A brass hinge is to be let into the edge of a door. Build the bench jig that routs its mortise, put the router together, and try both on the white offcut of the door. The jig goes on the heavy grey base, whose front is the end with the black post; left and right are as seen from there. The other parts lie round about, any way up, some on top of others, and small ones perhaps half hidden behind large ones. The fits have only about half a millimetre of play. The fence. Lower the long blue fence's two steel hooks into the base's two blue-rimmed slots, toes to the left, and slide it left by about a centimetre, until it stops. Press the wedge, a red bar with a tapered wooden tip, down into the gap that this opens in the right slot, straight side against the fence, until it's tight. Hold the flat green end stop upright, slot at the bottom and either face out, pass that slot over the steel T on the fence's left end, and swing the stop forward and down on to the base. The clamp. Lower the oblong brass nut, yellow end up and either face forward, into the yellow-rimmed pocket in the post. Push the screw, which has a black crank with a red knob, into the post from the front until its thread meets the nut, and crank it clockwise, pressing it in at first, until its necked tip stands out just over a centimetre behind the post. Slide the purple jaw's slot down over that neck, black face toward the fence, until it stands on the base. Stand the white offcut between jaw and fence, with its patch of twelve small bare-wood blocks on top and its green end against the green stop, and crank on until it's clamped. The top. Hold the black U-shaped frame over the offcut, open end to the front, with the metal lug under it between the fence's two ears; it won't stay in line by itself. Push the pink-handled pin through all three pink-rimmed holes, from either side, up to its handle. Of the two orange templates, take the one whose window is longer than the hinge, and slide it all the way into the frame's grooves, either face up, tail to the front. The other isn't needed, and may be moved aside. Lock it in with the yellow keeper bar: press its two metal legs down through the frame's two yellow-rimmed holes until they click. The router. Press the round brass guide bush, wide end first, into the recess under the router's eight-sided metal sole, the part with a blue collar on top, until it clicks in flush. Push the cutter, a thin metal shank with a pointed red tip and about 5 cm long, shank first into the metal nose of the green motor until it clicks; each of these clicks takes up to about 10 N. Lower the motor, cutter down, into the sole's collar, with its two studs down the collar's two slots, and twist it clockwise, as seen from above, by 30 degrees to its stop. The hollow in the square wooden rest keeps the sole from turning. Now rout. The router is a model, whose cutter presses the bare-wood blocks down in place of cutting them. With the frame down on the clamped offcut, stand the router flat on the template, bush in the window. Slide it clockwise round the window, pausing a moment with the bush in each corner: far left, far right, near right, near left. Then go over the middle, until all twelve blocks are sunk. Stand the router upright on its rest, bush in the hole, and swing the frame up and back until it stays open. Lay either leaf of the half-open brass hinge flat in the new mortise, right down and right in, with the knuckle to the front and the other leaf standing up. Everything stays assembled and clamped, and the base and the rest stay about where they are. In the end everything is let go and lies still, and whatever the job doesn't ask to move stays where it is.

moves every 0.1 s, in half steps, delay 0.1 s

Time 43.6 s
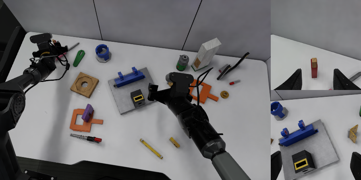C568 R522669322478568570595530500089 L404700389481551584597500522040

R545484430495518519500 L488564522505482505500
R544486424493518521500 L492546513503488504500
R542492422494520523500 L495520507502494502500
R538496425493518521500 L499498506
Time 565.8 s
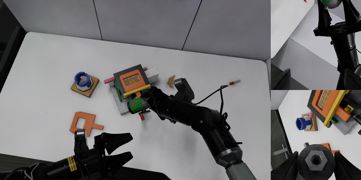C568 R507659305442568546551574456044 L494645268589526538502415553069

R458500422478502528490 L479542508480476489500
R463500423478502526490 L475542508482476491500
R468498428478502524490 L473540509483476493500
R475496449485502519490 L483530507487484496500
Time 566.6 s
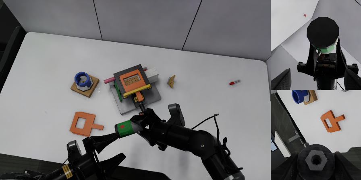C568 R498660286429561535534573441044 L487654270582524552481426564069

R486498468489500510490 L488520504496490501500
R489498473491500510490 L490518504496492501500
R490498475491500508490 L492516503496494501500
R490498475491500508490 L492518503498494500500
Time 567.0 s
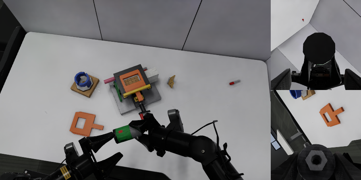C568 R497660282427560533531572438044 L484656270579524556476428565069

R489498473491500508490 L492518503498494500500
R490498479493500507490 L494514501
R491498485495500505490 L498512500
R494498489 L502510500
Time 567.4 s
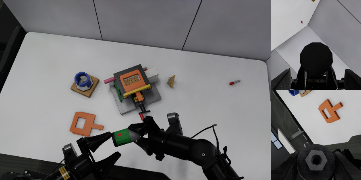C568 R496660280426559532529571436044 L483657271578524558474429565069

R494498491 L502508500
R494498491 L502508500
R497498492 L504508499
R497498494 L502508500
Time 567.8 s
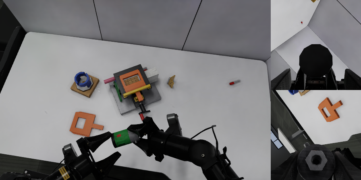C568 R496660279426559532529571435044 L483658271578525558474429565069

R497498496 L502504500
hold
hold
hold
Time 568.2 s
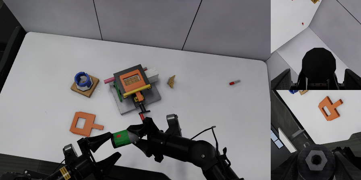C568 R495660279425559531528570435044 L483658271577525558474429565069

hold
L514500510
L523502516
L523500514
L526500510
L524500510
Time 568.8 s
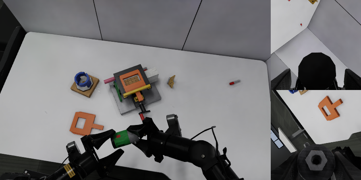C568 R495660279425559531528570435044 L485659273577525559474428564069

L524502510
L521502507
L517502503
L515500504
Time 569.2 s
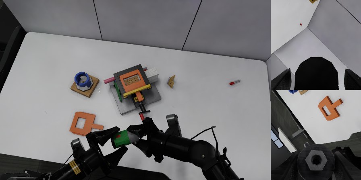C568 R495660279425559531528570435044 L488660275577525559474428564069

L517500505
L515500506
L513500504
L511500502
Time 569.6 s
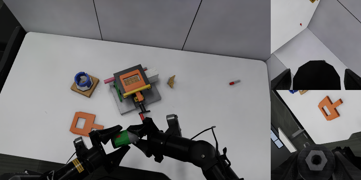C568 R495660279425559531528570435044 L490660277577525559474428564069

L510500500
L508498499
L506498497
L504498497
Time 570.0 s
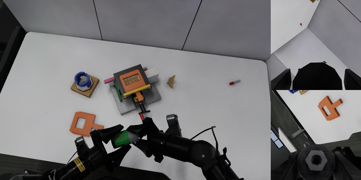C568 R495660279425559531528570435044 L491660277577525559474428564069

L506498497
L504498497
hold
hold
L500500500498500502460
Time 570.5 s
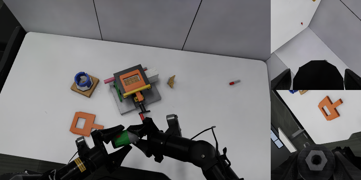C568 R495660279425559531528570435044 L491660277578525558475428565069

L500498502500498502460
L498498502500498502460
L498498502500500500460
L498500502502500500460
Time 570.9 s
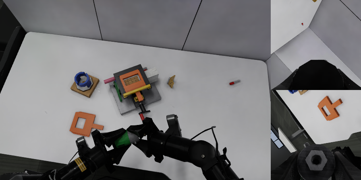C568 R495660279425559531528570435044 L491660277577526558475429566044

L498500500500500500460
hold
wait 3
R500500500502500502514
R500500500502500500512
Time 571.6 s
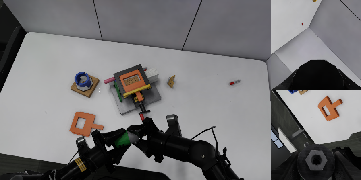C568 R495660279425559531528570435044 L491660277577526558475429566044

R500500500502500500510
R502504500
R502506500 L500496500
R502506500 L500496500
R519494495 L500496500
R536482488498500498500 L500496500
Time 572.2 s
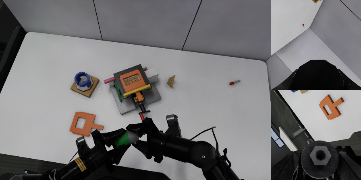C568 R495659278425558532527571435054 L491661277577527558476429566044

R550480494497502494485 L500496502
R555484501496502488485 L498496502
R555498527497506482492 L498496502
R555510550498508476500
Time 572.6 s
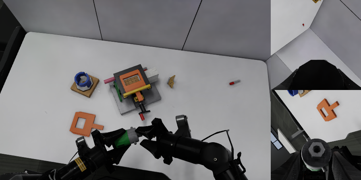C568 R503657278427561531529569434041 L491661277577527558476429566044

R557522561498510474500
R560530569497510470500
R558532565495510472500
R562530565495510472500
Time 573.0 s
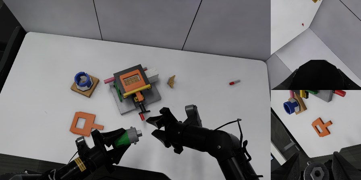C568 R511659286438570534536564433041 L491661277577527558475429566044

R565530562495512472500
R569530563495512472500
R552524546497510480500
R554522544497510480500
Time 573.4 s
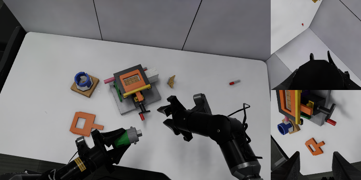C568 R521664296451579536542558430041 L491660277577526558475429566044

R563524546496510478500
R574526556496512474500
R558520543495510481500
R559520539495512481500
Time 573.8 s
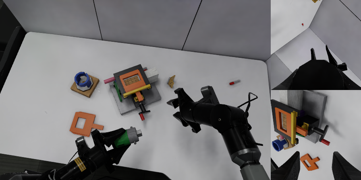C568 R530667303462585537545552427041 L491660277577526558475429566044

R566520542495512481500
R579524548496514476500
R563520538497510480500
R563520536497510480500
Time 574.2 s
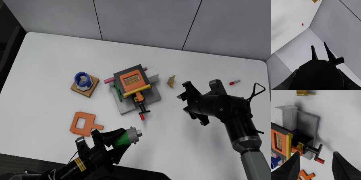C568 R540670309473589537546545424041 L491660277577526558475429566044

R569518539497512480500
R583522545496514476500
R565518534495512483500
R561522538495510483500
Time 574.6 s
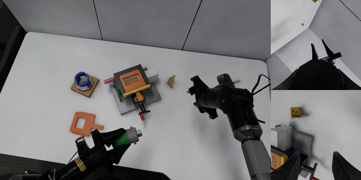C568 R550673315485592537546539421041 L491660277577526558475429566044

R563524546493510483500
R570530557493510481500
R556524543495508485500
R556528541495508485500
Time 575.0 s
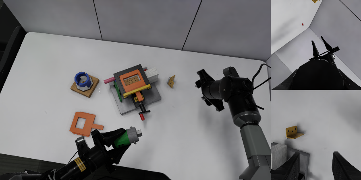C568 R559676322494594534546533418041 L491660277577526558475429566044

R558532545493510483500
R568536553493510481500
R555528539493508485500
R557532535493508485500
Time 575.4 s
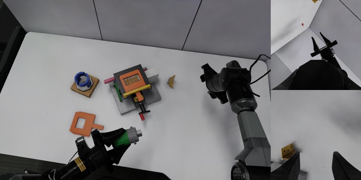C568 R567681329504595531546526415041 L491660277577526558475429566044

R563536538493510485500
R572542545493512481500
R558532533495510485500
R560534528495510485500
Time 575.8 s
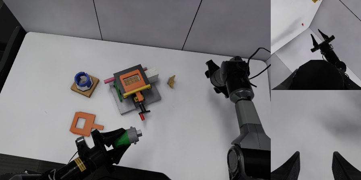C568 R575687335512595528545520413041 L491660277577526558475429566044

R564538530495510485500
R575546536493512481500
R561536524493510485500
R562538520493510485500
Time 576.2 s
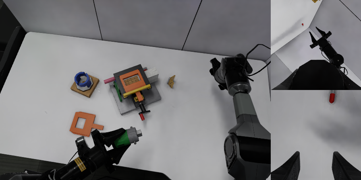C568 R584693340521595524543514411041 L491660277577526558475429566044

R566540521495510483500
R573544524495512481500
R562536518495510485500
R555532511496510487500
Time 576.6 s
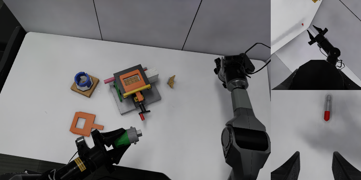C568 R592700344530593521540507409041 L491660277577526558475429566044

R550528508496510487500
R548526508498508488500
R543522505498508488500
R537518504498506490500
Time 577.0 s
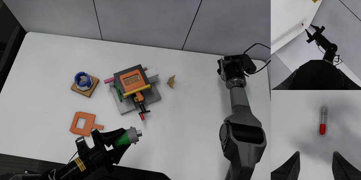C568 R598705345536592518538503408041 L491660277577526558475429566044

R531514505499506492500
R529512503499506494500
R529512501499506494500
R529512501499506494500
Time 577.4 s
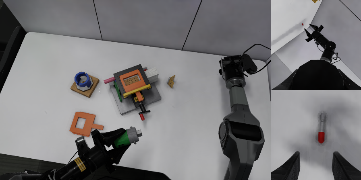C568 R601707347538591517537502407041 L491660277577526558475429566044

R529512501499506492500
R522508500499506494500
R518506499499504496500
R516502497
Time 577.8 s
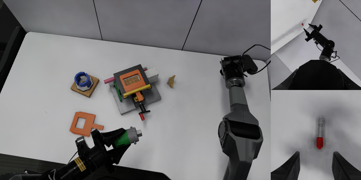C568 R603709347540590516536500407041 L491660277577526558475429566044

R514502498
R514502498
R512502498
R512502498
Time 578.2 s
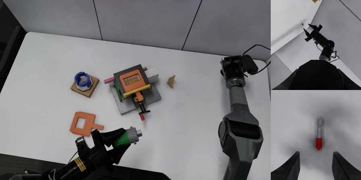C568 R604709347541590516535500407041 L491660277577526558475429566044

R508500499
hold
hold
hold
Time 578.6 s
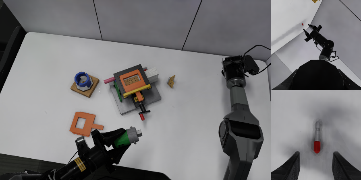C568 R605709347542590515535500406041 L491660277577526558475429566044

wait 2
R507516503
R511528504
R513526504
R513526504
R512520508
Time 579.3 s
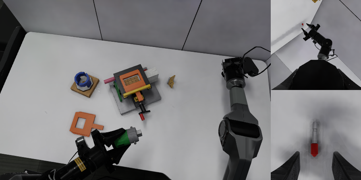C568 R607713346542590513534498406041 L491660277577526558475429566044

R510516511
R510514511
R508510509
R508510509
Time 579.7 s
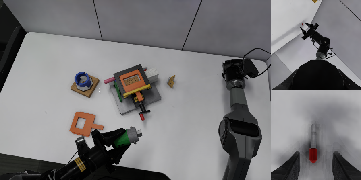C568 R608716346542590513533498406041 L491660277577526558475429566044

R508512509
R506510509
R506508509
R504504510
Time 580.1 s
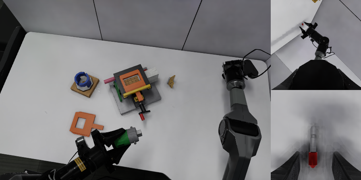C568 R609718347542590513533499406041 L491660277577526558475429566044

R503502508
R501500506
R501498506
R501500506
R501500506
R501500504
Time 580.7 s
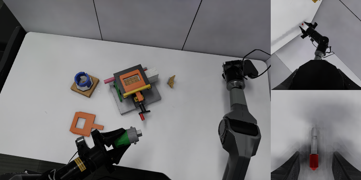C568 R610718347542590514533499406041 L491660277577526558475429566044

hold
hold
hold
R500500498498500500460
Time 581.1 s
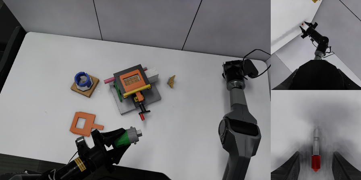C568 R610718348542590515534500406041 L491660277577526558475429566044

R500500498498500500460
R500500498498502500475
R500500498498502500491
R500500498498502500491
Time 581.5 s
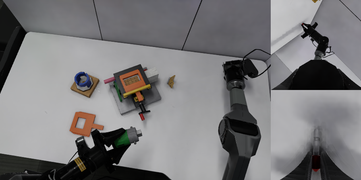C568 R610718348542590515534500406010 L491660277577526558475429566044

R498500498500502500491
hold
hold
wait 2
R498478500 L525500502502510512490
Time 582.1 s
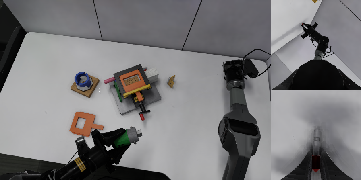C568 R610718348542590515534500406010 L491660277577526558475429566044

R496456503500498500491 L549502502504520526490
R484440513505484495491 L565502503508530533490
R470426529513470492491 L571508500509536539490
R454428540518458489491 L563510503511538539490
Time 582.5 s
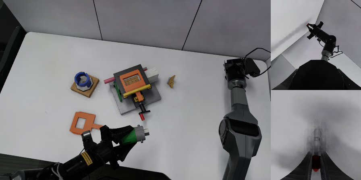C568 R610714347542589515536498407010 L497659278579533552489425565044

R445436544520452486491 L558508504511538539490
R439444537520450486491 L548506508512540536490
R436446531520450486491 L542504509512540535490
R433444525520450486491 L533504513510540533490
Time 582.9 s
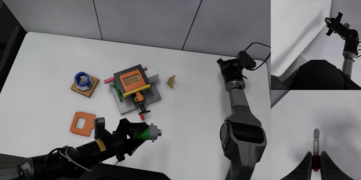C568 R601705352541585532557503418010 L506659281580545539516421559044

R431444522520450488491 L527502514512540533490
R426444517520448488491 L517502515514540532490
R421446511520450488491 L507502519512540533490
R416448504521450490491 L498502523511540531490
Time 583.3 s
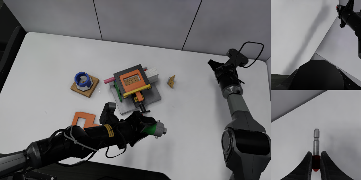C568 R591698354535580549576506436010 L509658284579555526541421545044

R413448499521450490491 L493500521511542531490
R409452491521450492491 L485500521511542529490
R411452487521450492491 L479500522511542529490
R432462491517464495491 L482502513508530521490
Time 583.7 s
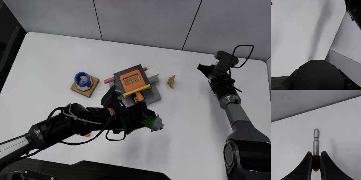C568 R578692352524574564590507458010 L507656290574566515560426529044

R433464487517466495491 L478502512505530519490
R428464480517464495491 L470500515506532521490
R434468481516468497491 L474500513503528518490
R431466477516466499491 L466498514503530520490
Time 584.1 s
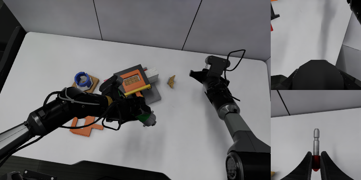C568 R568688348513569572597507476010 L503655294568573508572432514044

R426466470516464499491 L460498517503532520490
R432470469516466499491 L464500512501530518490
R427470466516466501491 L476502504500520512490
R426468460516466501491 L491504495497510507490
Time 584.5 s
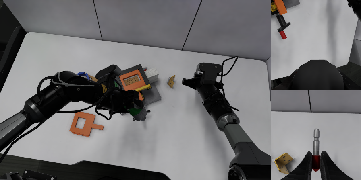C568 R558685342501564577600507493010 L497654298562579502579438501044

R428470459516466501491 L500504490494506503490
R428470455517466503491 L503504491494504501490
R427470450517466503491 L503504491494504501490
R428472447517468503491 L503502491494504501490
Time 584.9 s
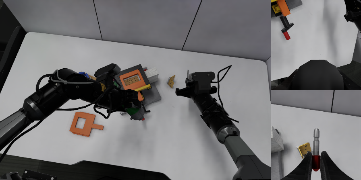C568 R548683335487559580599507511010 L496655298560580501580440499044

R428472443517466503491 L503502493496504501490
R429474441517466505491 L503500495
R431474437517466505491 L504498497
R450476458515476504491 L502498498
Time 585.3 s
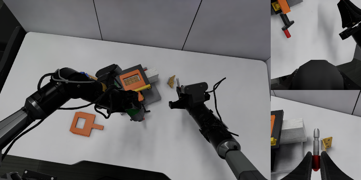C568 R538680325473554580596508528010 L496655298560580499580440499044

R452478453515476504491
R448478446515474506491
R440478433515470506491
R454478453513478506491
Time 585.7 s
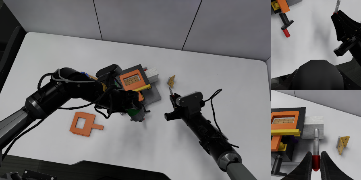C568 R531679316462549578591508540010 L496655298560580498580440499044

R455478449513478506491
R454478441515476506491
R447478426515472508491
R458480446513478506491
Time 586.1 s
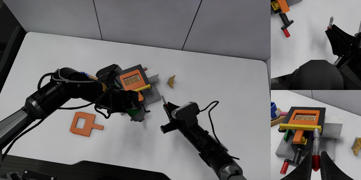C568 R525677307452545575586507551010 L496655298560580498580440499044

R460480444513478508491
R459480436513476508491
R455480426514474510491
R462482444513478508491
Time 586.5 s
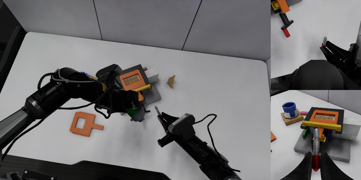C568 R519676297442540571579507560010 L496655298560580498580440499044

R467482451512482508491
R470480456511484506491
R473478458511484506491
R476480464509486507491
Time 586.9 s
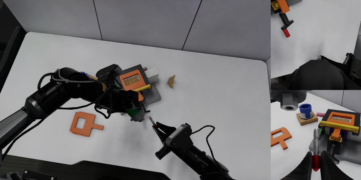C568 R514675289435536567573507568010 L496655298560580498580440499044

R477482469509488507491
R482486479507490507491
R484482489507494505491
R486478498505496505491
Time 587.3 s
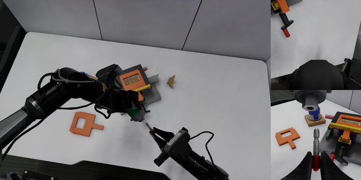C568 R512674285431533564569506572010 L496655298560580498580440499044

R484476503505496503491
R487476508
R486474511
R487476508
